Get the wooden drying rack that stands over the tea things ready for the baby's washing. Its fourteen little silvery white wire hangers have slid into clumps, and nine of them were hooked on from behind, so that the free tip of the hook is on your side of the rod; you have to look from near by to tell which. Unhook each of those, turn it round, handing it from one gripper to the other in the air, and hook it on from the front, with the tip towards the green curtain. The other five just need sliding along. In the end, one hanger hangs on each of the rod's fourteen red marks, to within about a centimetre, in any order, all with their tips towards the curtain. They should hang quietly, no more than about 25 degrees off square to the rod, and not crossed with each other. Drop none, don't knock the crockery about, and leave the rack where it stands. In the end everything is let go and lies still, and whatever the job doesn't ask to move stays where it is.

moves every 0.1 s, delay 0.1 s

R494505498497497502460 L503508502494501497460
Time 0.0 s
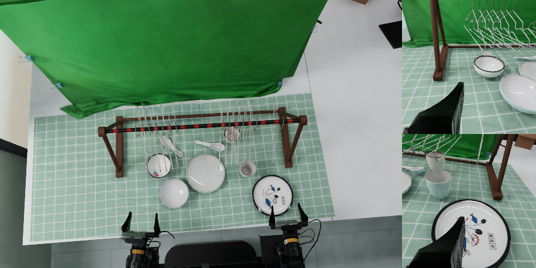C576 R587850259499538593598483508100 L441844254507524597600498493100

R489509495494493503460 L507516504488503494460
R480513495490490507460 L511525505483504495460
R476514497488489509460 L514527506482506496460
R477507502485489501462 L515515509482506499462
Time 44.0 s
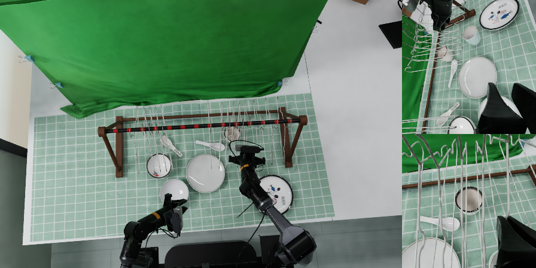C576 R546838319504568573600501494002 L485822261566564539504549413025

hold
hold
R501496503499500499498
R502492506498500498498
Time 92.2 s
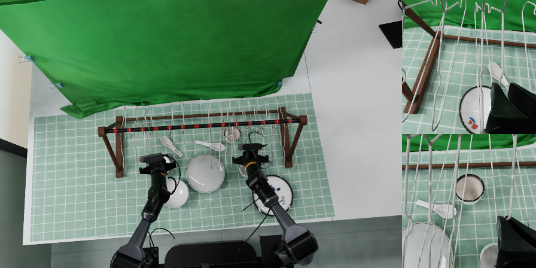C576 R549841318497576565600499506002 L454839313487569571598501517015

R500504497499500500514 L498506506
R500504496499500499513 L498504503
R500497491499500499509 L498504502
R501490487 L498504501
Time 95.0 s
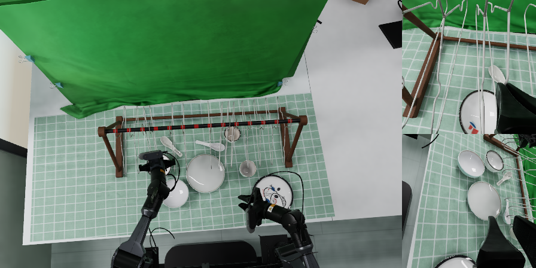C576 R538821264433567531491451587026 L454838315486569571598501518002

hold
hold
L502495502499499500498
L503490504498498501498
L504486507495498503498
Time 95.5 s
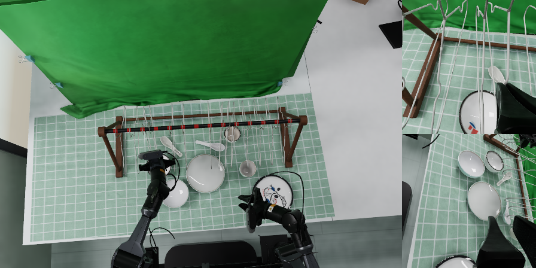C576 R538821264433567531491451587026 L454837316486569571598500519002

L504489509492498506498
L505499510488499510498
L504508511486500514498
L503519505487501516498
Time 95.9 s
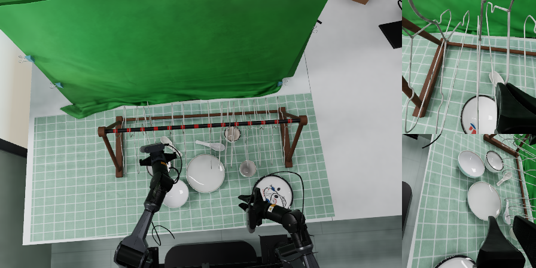C576 R538821264433567531491451587026 L455831320478573564597510521002

L502525499489501516498
L501527491493502514498
L500524488496502513498
L500521484499501511498
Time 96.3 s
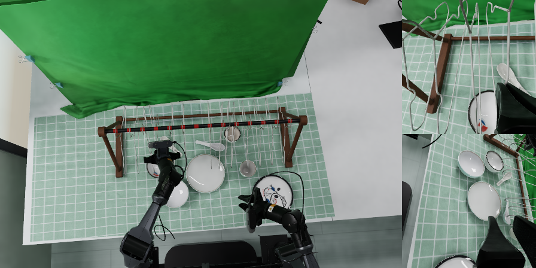C576 R538821264433567531491451587026 L456839319469575558595527517002

L501519481500501509498
L502514479502501505498
L502509478503501503498
L504504477504502499498
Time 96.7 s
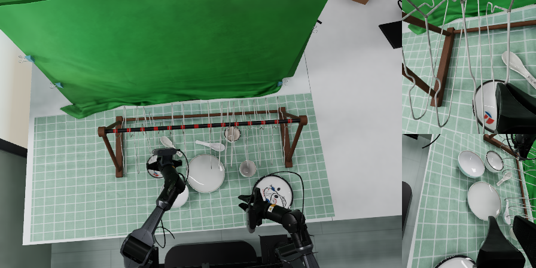C576 R538821264433567531491451587026 L456844312464573558593534516002

L507501477505502497498
L509496477505503494498
L510493476505503493498
L510487471505504492498
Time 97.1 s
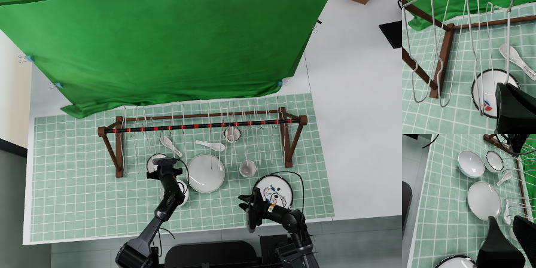C576 R538821264433567531491451587026 L457842304469571563595528516002

L511483466504505492498
L509474454504510494498
L507466443504514497498
L492461437504522512498
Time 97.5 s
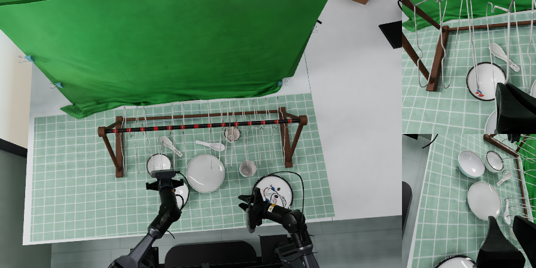C576 R538821264433567531491451587026 L461831290482569570598518507002

L477460437503527526498
L474467449504530531498
L477472461504530531498
L494482473503532522498
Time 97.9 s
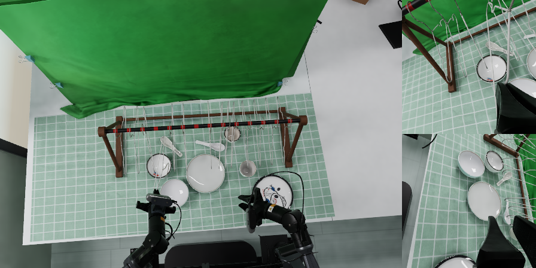C576 R538821264433567531491451587026 L455818272490561578588542479002

L509491480500534514498
L528503484496538507498
L544510486494542502498
L554514489495543499498
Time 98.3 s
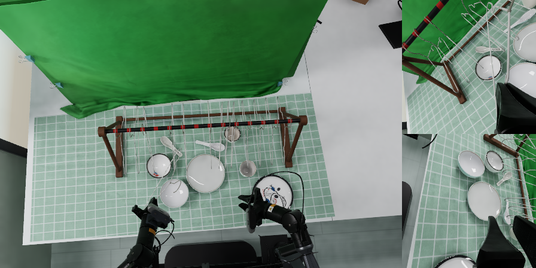C576 R538821264433567531491451587026 L457815266509562578571550451002

L558515492497543498498
L560517496499542497498
L561519499501541496498
L556519502502536495498
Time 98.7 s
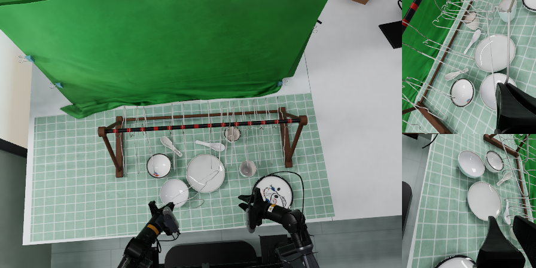C576 R538821264433567531491451587026 L478820261548565558534547419002

L549517504503532495498
L535513505503522496498
L524511504503515497498
L513510502500507498498
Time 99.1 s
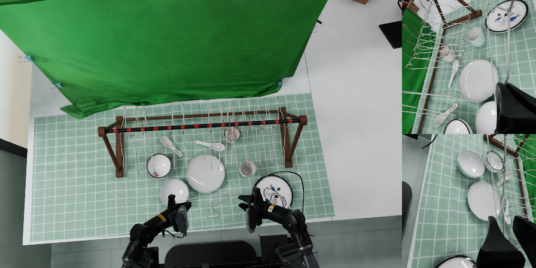C576 R538821264433567531491451587026 L491824262567561542510549414002

L506508502499503499498
L502507502
L500508502497499499498
L500508502497498499498
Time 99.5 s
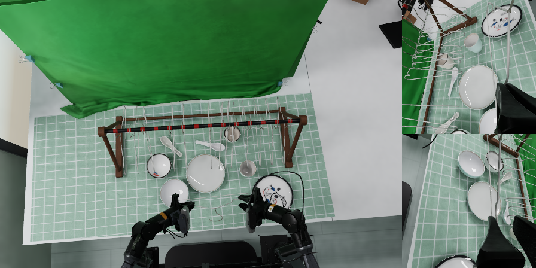C576 R538821264433567531491451587026 L492824262569560541507551414002

L500508502497498499498
L500506502
L500503502
hold
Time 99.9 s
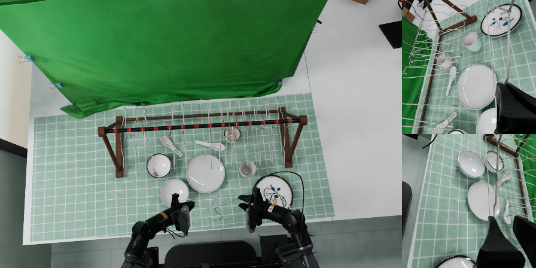C576 R538821264433567531491451587026 L492826262569561540508549413002

hold
hold
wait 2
R492507503
R484515507
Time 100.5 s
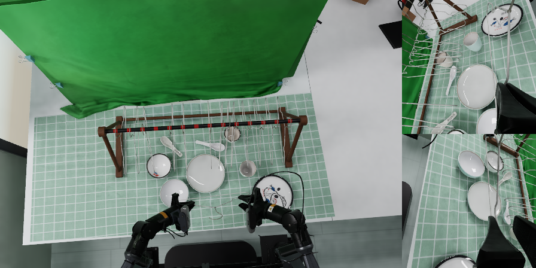C576 R538821264433567531491451587026 L492826262569560541508549413002

R481519510
R481520513
R486515511
R491509508
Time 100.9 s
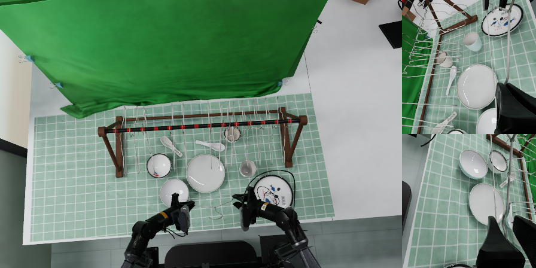C576 R532826266433568530489451587026 L492826262569560541508549413002

R495503506
R497502504
R497501504
R497501503
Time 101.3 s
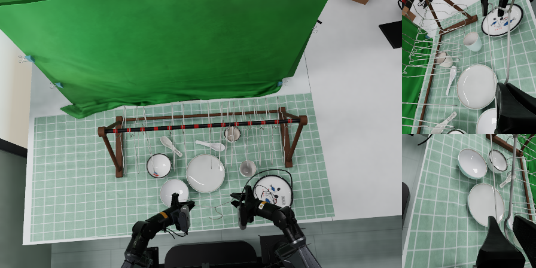C576 R531828267433568530490451586026 L492826262569560541509549413002

R498501503501502500474
R498501503501502500474
R500501502500501500488
hold
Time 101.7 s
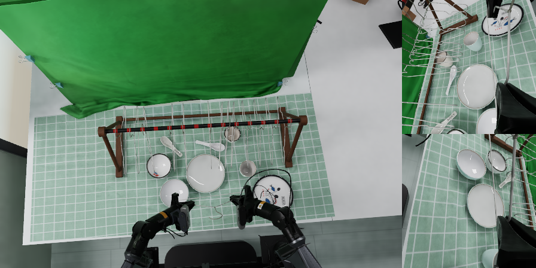C576 R530828267433567531491451586002 L492826263569560541509549413002

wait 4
L500500499500501500524
L500499499500501500524
L500500499500501501516
hold
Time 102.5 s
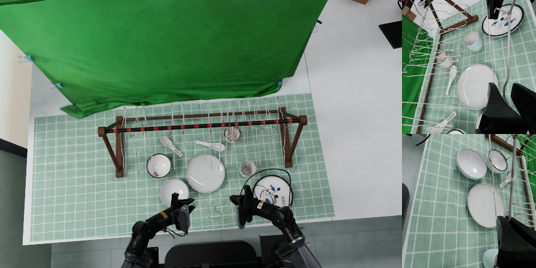C576 R530828267433568531491451587002 L492826263569560541509548413024

L494495495
L488489491
L481484489
L479482488
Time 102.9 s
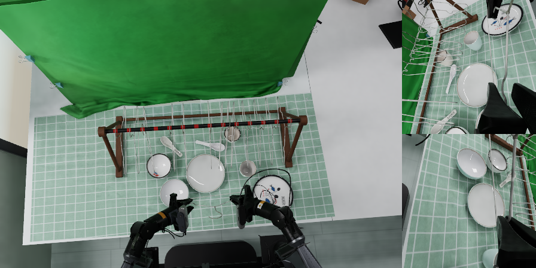C576 R530828267433568531491451587002 L489824261568561541509548413025

L485490495500502504500
L492499502501503507500
R502498501497505500498 L496502505501503506500
R505497503494510499498 L498502503501502504500
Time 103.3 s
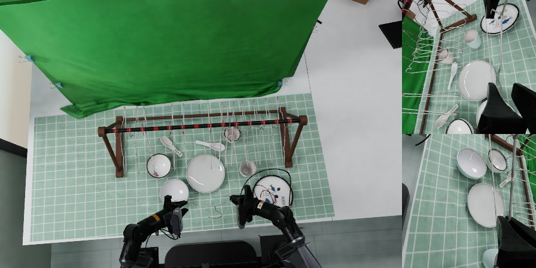C576 R531829268433568531491451587002 L486821260567562540507548413025

R508493506488522499498 L499503501
R510488508483531499498
R509484511481540500498
R507484513481544501498
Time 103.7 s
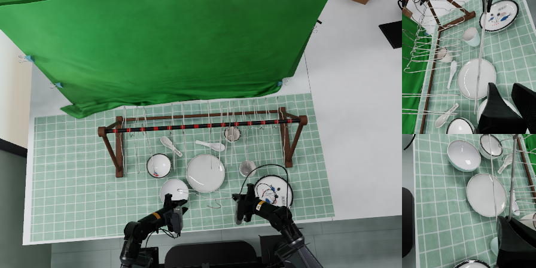C576 R533826270445575538517466592002 L486822261567564539505548412025

R499487517482547503498
R493490520484549504498
R476495528485549508498
R462499535486549511498
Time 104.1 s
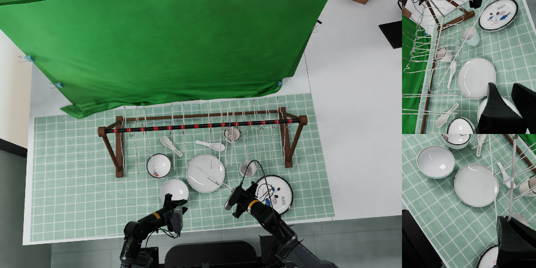C576 R530822275465581546563484576002 L485822261566564539504548413025

R448506546489545515498
R441511553492542516498
R446516558497535511498
R454518559501529506498
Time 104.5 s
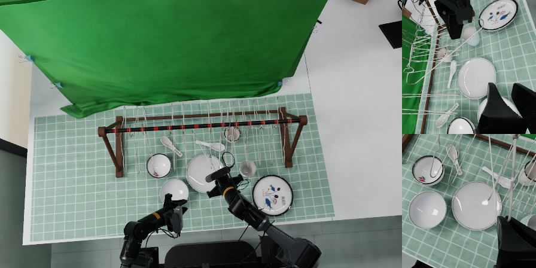C576 R514825290476583551591501542002 L485822261566564539504548413025

R467518550504521502498
R476515541505516500498
R483512530505512499498
R486509524505510499498
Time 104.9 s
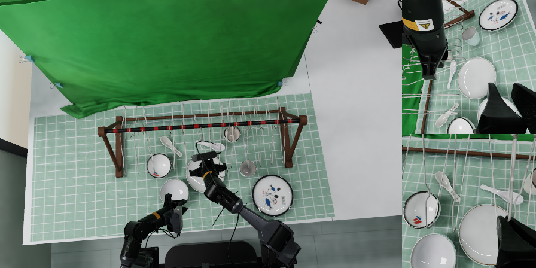C576 R502833307487581558598503518002 L485822261566564539504548413025

R488510519505508499498
R489511517505508499498
R490510514505507498498
R492509511505506498498
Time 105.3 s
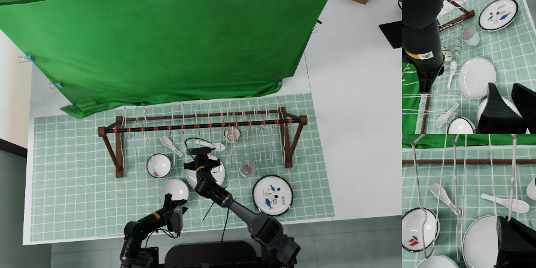C576 R498838313494578562600501509002 L485822261566564539504548413025

R495504507504503498498
R498500503503502499498
R499496501
R499495500
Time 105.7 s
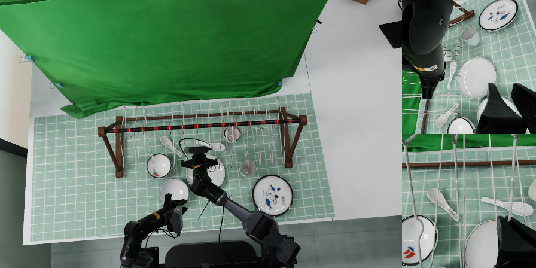C576 R497841315496577563600500506002 L485822261566564539504548413025

R499495500
R499496500
R499497500
hold
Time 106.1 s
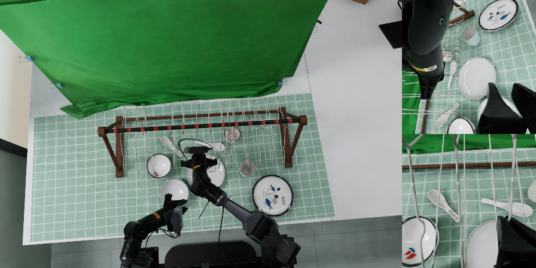C576 R497840315497576565600500506002 L485822261566564539504548413025

hold
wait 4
R499506501
R498511501
R498510500
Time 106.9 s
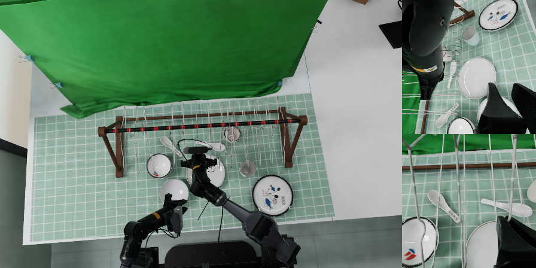C576 R497840315497576565600499505002 L485822261566564539504548413025

R498508500
R497505500
R498504500
R498503500500499500514
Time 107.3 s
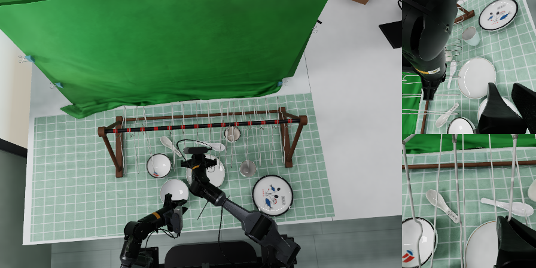C576 R497842315498576565600499505002 L485822261566564539504548413025

R498502499500499500513
R499496495500499500509
R500491491
R502479486501501502500
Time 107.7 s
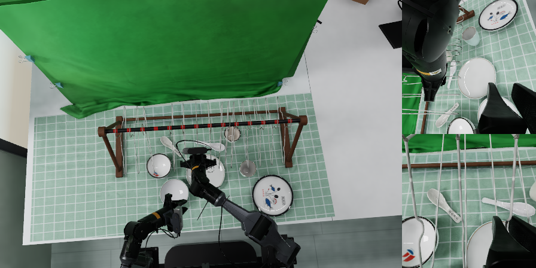C576 R496842314497576565600499506014 L485822261566564539504548413025

R505467482503503505500
R514462483505506507500
R522463486506508508500
R537474492505508505500
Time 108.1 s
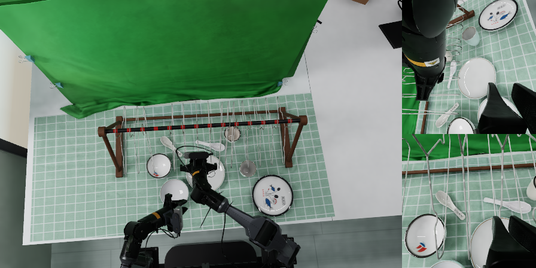C576 R498831309494572569600506503014 L485822261566564539504548413025

R546484497504507503500
R559498502503506499500
R570507507503506496500
R567511509502505495500
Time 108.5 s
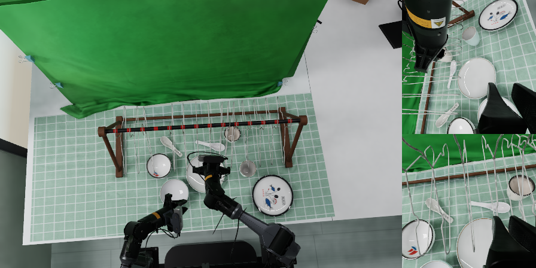C576 R515830308499570572600505497014 L485822261566564539504548413025

R559511508502504495500
R542507506501502497500
R529504504
R515500503
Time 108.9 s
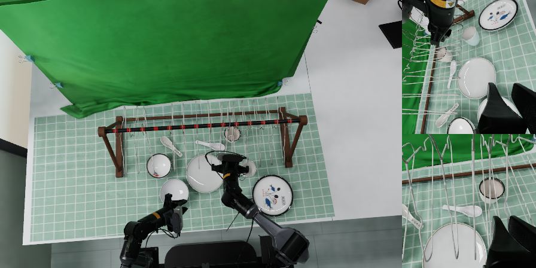C576 R530833310504569572600501494014 L485822261566564539504548413025

R508498502
R505497501
R504497500
R504498500
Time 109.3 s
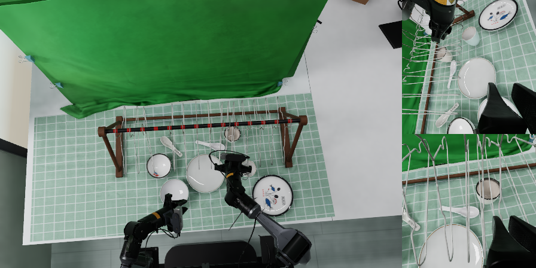C576 R532833310504569572600501494014 L485822261566564539504548413025

R504498500
R504498500
R503499500
hold
hold
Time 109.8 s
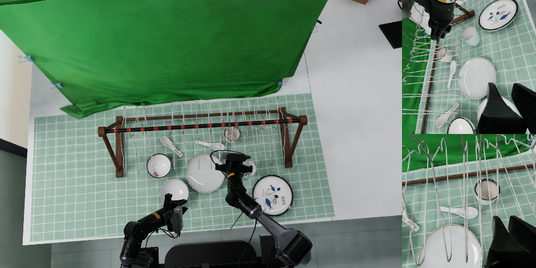C576 R533833310504569573600501493014 L485822261566564539504548413025

hold
R501508509
R501516517
R501521522
R499523522500500499500
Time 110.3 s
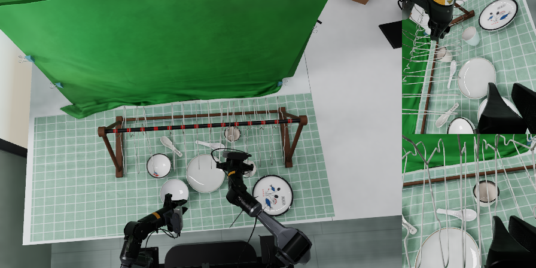C576 R534835313504568573600501493014 L485822261566564539504548413025

R497517516
R497511511
R496505507
R496502505
